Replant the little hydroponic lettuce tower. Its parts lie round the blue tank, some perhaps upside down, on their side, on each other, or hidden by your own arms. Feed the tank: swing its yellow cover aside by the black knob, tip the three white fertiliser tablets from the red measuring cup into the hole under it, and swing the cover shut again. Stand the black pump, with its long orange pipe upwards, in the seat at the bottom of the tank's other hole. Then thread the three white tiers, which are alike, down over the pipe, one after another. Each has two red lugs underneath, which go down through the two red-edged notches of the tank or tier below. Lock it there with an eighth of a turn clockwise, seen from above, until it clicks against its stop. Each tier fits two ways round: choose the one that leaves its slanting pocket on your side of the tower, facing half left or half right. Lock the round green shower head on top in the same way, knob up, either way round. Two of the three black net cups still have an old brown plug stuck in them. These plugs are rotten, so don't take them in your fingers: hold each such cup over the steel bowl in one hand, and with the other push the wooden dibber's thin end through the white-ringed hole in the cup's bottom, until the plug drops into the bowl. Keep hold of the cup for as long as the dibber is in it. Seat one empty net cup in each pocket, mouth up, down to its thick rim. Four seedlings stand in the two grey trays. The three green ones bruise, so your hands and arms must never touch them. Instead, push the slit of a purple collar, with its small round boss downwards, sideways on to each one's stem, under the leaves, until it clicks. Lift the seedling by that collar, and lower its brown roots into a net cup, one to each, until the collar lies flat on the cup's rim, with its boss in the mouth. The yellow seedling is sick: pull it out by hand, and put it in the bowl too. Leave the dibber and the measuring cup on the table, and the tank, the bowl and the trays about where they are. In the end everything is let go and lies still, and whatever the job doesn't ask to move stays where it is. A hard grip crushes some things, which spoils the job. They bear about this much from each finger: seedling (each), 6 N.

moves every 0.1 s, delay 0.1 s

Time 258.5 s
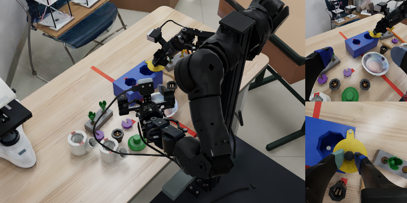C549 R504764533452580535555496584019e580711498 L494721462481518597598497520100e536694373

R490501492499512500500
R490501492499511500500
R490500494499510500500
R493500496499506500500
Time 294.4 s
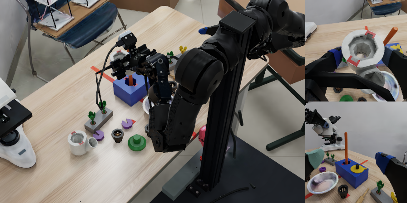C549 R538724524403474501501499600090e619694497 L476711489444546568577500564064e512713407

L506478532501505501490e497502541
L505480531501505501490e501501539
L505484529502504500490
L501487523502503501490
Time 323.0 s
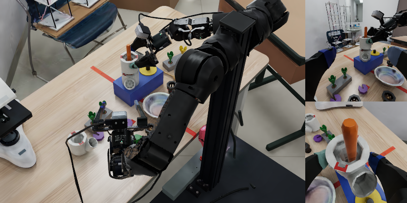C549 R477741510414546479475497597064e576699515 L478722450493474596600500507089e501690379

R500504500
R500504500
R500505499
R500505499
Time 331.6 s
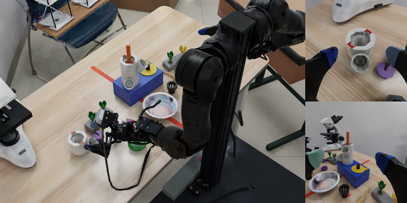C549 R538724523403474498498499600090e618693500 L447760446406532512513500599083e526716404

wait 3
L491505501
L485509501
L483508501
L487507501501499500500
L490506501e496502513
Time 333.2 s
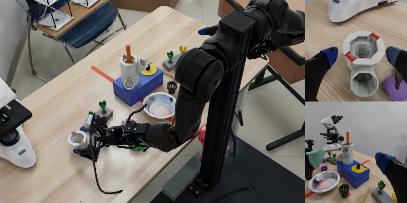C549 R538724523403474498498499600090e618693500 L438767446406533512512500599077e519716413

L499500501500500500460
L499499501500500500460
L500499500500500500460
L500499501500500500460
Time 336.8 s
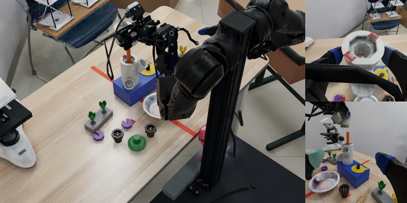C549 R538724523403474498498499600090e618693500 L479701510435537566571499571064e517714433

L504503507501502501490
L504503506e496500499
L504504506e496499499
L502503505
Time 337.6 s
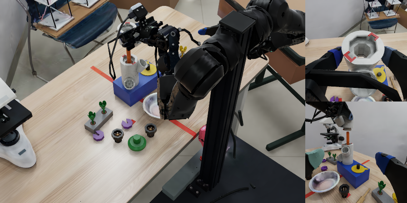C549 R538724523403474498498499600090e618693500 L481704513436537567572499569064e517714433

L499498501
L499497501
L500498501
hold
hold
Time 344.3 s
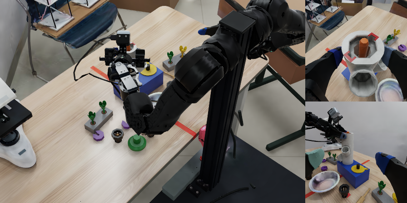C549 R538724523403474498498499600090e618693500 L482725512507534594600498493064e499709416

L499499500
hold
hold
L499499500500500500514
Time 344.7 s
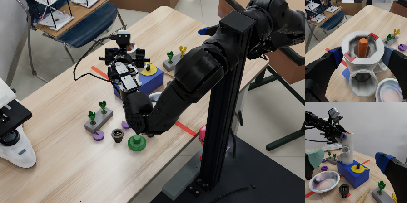C549 R538724523403474498498499600090e618693500 L482725512508534594600499493064e499709416

L500499500500500500513
L500500500500500500511
hold
hold
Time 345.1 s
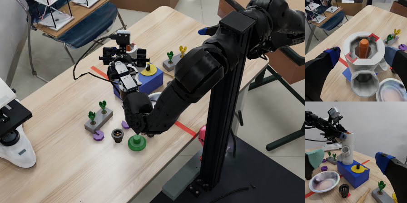C549 R538724523403474498498499600090e618693500 L482724512507534594600499492075e499709415

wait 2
L500495493
L500490485
L498484477
L499481474
L499487483
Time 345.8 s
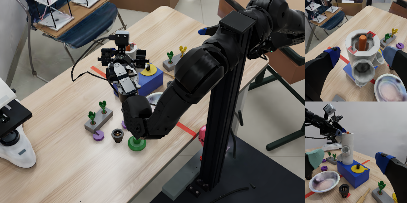C549 R538724523403474498498499600090e618693500 L481720506507534594600499493075e498708411

L501495494
hold
hold
hold
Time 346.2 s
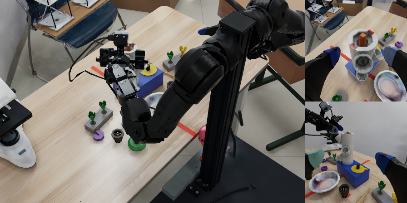C549 R538724523403474498498499600090e618693500 L480718503507534594600500493075e499707406

L504508487500495499500
L507515475501490500500
L509519469500489501500
L509517469501489501500
L509516469501489501500
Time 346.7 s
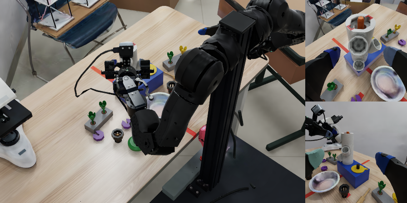C549 R538724523403474498498499600090e618693500 L483723494495533594600500505075e506707397

L509518469500490500500
L509517469501490500505
L508518468501489501505
L509518468500489501500
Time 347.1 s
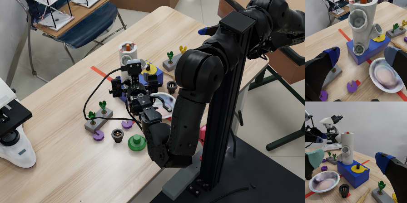C549 R538724523403474498498499600090e618693500 L486730482480531593598501521078e515705386

L509518468500489500500
L509518468501489500500
L509520469500489500500
L508522467500489500500
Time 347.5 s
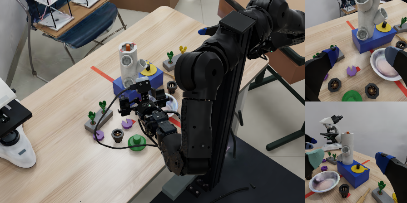C549 R538724523403474498498499600090e618693500 L489736470466529590594501535079e525700379

L508521467500489500500
L508522467499489500500
L509521467499489500505
L509521466500488500505
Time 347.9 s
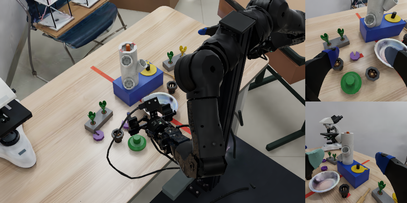C549 R538724523403474498498499600090e618693500 L492743458453527584587501549080e533697376

L509521467500489500500
L508521467499489500506
L508521466499488500506
L508520466500488500500
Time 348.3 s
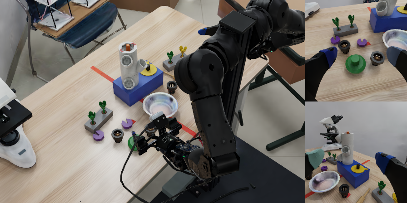C549 R538724523403474498498499600090e618693500 L496750446440525576579501562087e541695376

L509521466500489500500
L509521465500489500500
L510521467500489499500
L509521467500489499500
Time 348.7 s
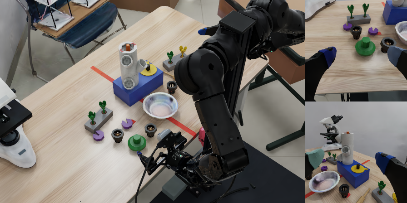C549 R538724523403474498498499600090e618693500 L499757433429524566568501573089e546696378

L508520468500488500500
L506518471500489500500
L504512483500494500500
L502509486500495500500
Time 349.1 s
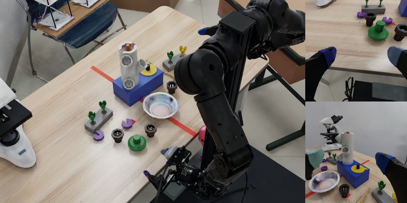C549 R538724523403474498498499600090e618693500 L502764422420524555557500582089e550699382

L502508486501494501500
L504509485501494500500
L503508488501496500500
L501506491500497500500
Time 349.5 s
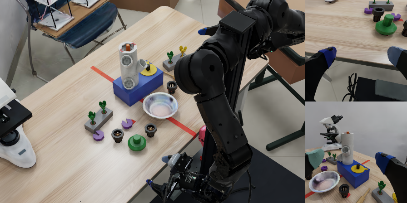C549 R538724523403474498498499600090e618693500 L503767417416523550551500586089e550701385

L501506492500497500500
L501505493501497500500
L501505494
L501504494500497500500
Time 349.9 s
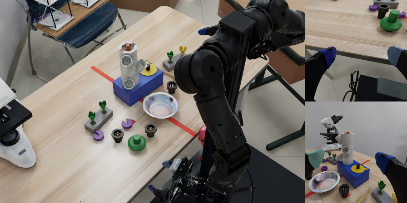C549 R538724523403474498498499600090e618693500 L504769414415523547548499588089e550702387

L501503494500497500500
L500502497
hold
hold
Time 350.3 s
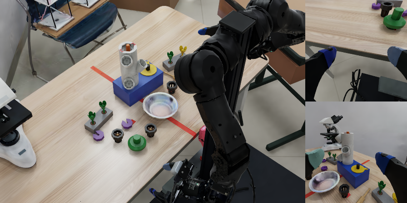C549 R538724523403474498498499600090e618693500 L504770412414523545546500589089e549703388

hold
hold
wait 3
L497498506499508499496
L494495512497517499500
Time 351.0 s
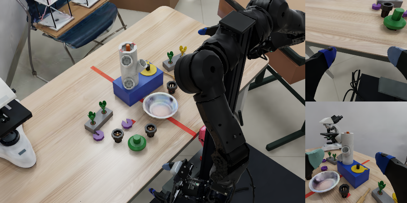C549 R538724523403474498498499600090e618693500 L504770412414523545547499589089e549703387

L492493514496522499492
L493493515496522498494
L494493515496521498492
L493492515496521498494
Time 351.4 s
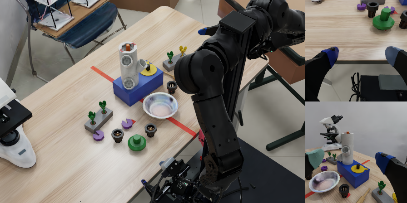C549 R538724523403474498498499600090e618693500 L500767417429527565568503573080e543700380

L494493515496522498492
L493493516497522499494
L493493516497521499492
L492493517497521499495
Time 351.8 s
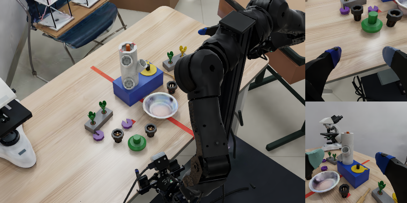C549 R538724523403474498498499600090e618693500 L497765421451533581586505551070e533696375

L492493516496521499492
L492493515496521499494
L492493515496521499492
L492493515496521499494
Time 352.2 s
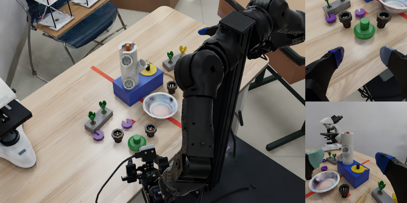C549 R538724523403474498498499600090e618693500 L493762427475538589597505525061e523693373

L492493514496521499492
L492494513496521499494
L491494512496521499492
L491495511496520499494
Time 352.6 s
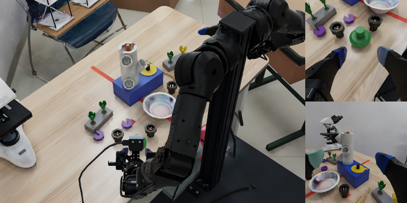C549 R538724523403474498498499600090e618693500 L489760432502543590600503496052e512691375

L490494511496520499490
L490495512495520499493
L493501512497513500500
L498506511499506501500
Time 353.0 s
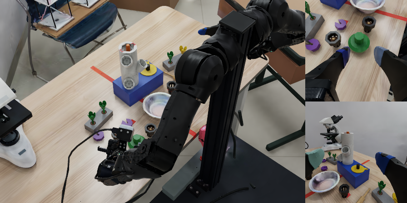C549 R538724523403474498498499600090e618693500 L485757437526547584595501470042e503692380

L504510507498503500500e492503508
L505508506498503499500e491500507
L502507504499503500500
L501506504
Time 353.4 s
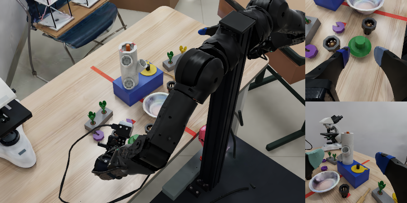C549 R538724523403474498498499600090e618693500 L486760440531548582594499465042e500694383

L502506505499502501500
L503506505
L502505503
L502504500e494498504
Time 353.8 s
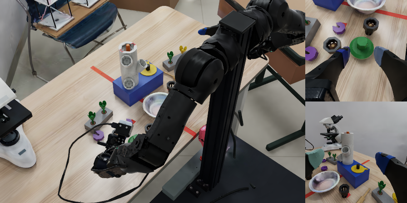C549 R538724523403474498498499600090e618693500 L486761442532548582593500464042e499695385

L501503499e493496503
L500502497
L500502498
L500502498
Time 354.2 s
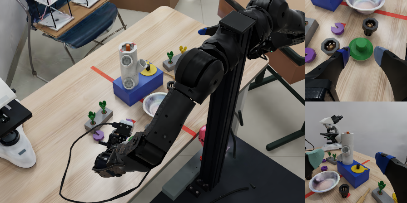C549 R538724523403474498498499600090e618693500 L487762443532548582593499463042e498694386

L501501498
hold
hold
hold
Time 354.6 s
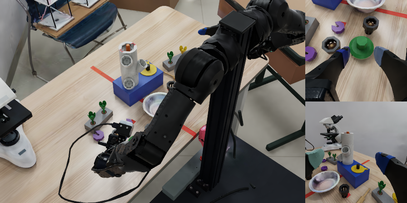C549 R538724523403474498498499600090e618693500 L486762442532549581593500463042e498694386

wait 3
L503507506500501499500
L505512510
L505512513
L502509510
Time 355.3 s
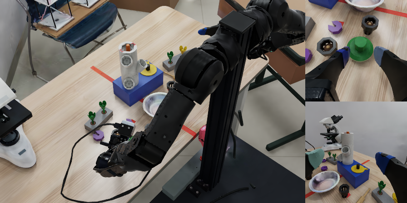C549 R538724523403474498498499600090e618693500 L488765444533549581593499463042e498697388

L501508508
L501507506
L501506505
L500505504e495500506
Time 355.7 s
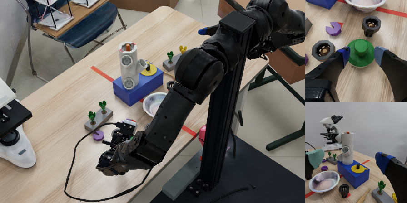C549 R538724523403474498498499600090e618693500 L489768447533548581593499463042e499699390

L501505505e494500507
L501506504
L500504504
L500502503501500501460
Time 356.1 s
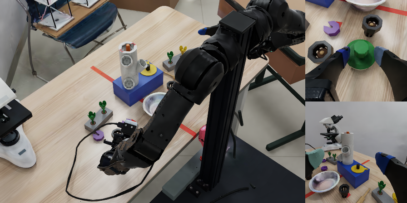C549 R538724523403474498498499600090e618693500 L490770449533549581593499463042e497700392

L499500502501500501460
L499501501500500500472
L499500501500500500477
L499500501500500500477
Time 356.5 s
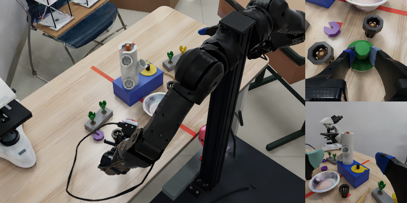C549 R538724523403474498498499600090e618693500 L490770449533548581593500463024e498700393

L499500501500500500477
hold
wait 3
L500489499
L500478499
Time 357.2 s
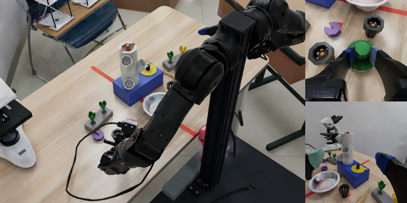C549 R538724523403474498498499600090e618693500 L490770449533549581593500463024e497699392

L501463504501498499490
L502454510501496498490
L502449522502492498490
L500449530502488499490
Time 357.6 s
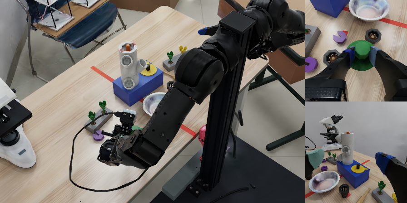C549 R538724523403474498498499600090e618693500 L488757451528550582595499469024e496690384

L501449534502486500490e494473489
L502449534502487499490e493476493
L501449533501487500490
L500448535502487500490
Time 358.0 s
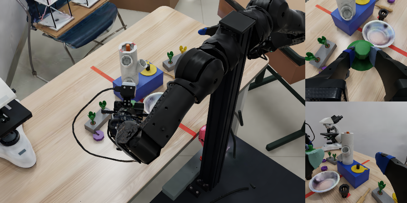C549 R538724523403474498498499600090e618693500 L487738464510551586599498489024e495681380

L499446538503486500490
L499449538502484500490
L500454540503483500490
L500459541503484500490
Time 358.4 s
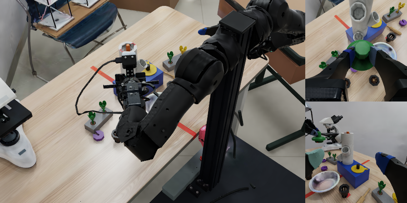C549 R538724523403474498498499600090e618693500 L485721478489551585599499514024e493683383

L499467539503485500490
L499473537503485500490
L501482526502489499490e499526541
L499485527501489499490e502522546
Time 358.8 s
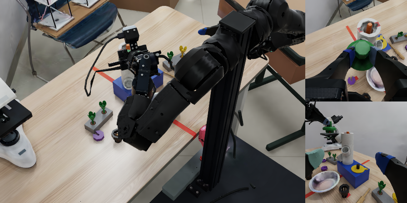C549 R538724523403474498498499600090e618693500 L484709492470549582594499535024e491697399

L494488529500485499490
L497488526502489500490
L499492522500491500490
L496494519499490500490e515512537
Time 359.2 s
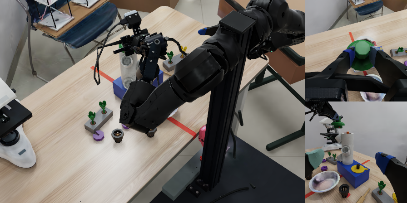C549 R538724523403474498498499600090e618693500 L482705502456549575586498551024e491702416

L499492520501492499490
L497494515501493499490
L497496510500494500490e514506520
L499500508500496500490e517509514
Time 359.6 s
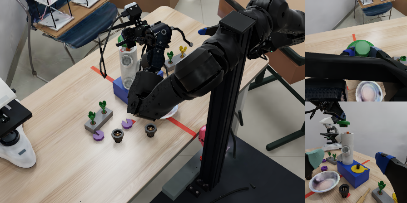C549 R538724523403474498498499600090e618693500 L481703509448550569580499560024e496705428

L500506505500497499490
L500509504500497499490
L499507504
L500506505500497499490e521509507
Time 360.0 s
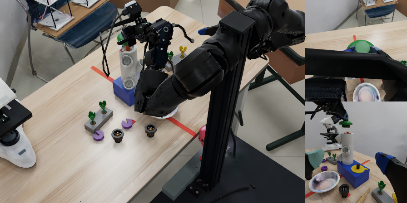C549 R538724523403474498498499600090e618693500 L481704511445550567577499564024e501708432

L500507505500497499490e525511509
L502506503
L499504499
hold
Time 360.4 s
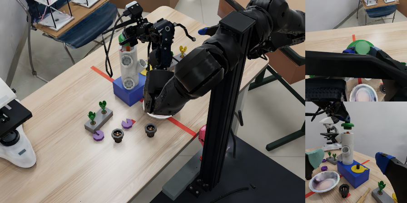C549 R538724523403474498498499600090e618693500 L481706513444550566576498565024e507710434

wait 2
L499503499
L498506499
L499506499499500500490
L499507499e513505500
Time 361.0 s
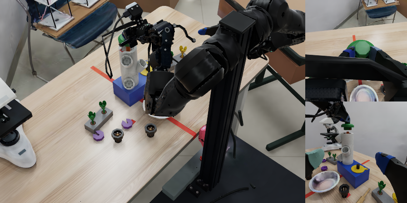C549 R538724523403474498498499600090e618693500 L481707513444549566575498566024e508711434

L500508499e516506500
L501509499499500500490
L500508499
L500506500
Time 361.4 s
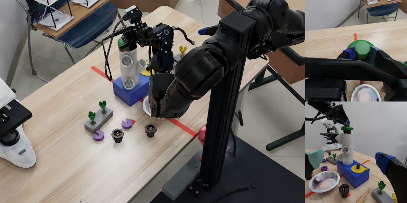C549 R538724523403474498498499600090e618693500 L480710512443550565575499566024e511712433

L500507500
L501506500
L502507500e508503499
L502508500e508503499
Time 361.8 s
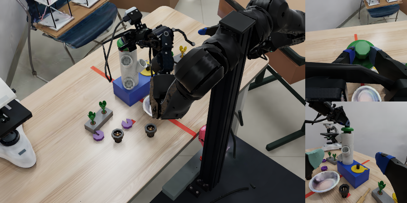C549 R538724523403474498498499600090e618693500 L480711513442549566575500566024e512713432

L501509499
L499507499
L500506499
L500505499
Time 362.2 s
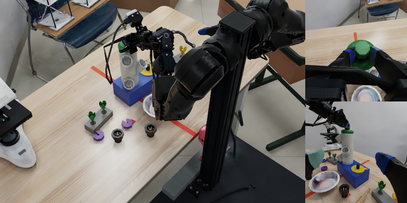C549 R538724523403474498498499600090e618693500 L481714513443550565575500566024e514714432

L501502500
L501503500
L501503500
L500503499
L500503499
L500502499
hold
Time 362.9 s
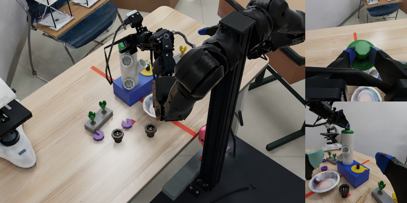C549 R538724523403474498498499600090e618693500 L481714513443549566575500566024e514714431

hold
L500500500500508499490
L500499500500516500490
L499497499500519500490
L499496500500518501490
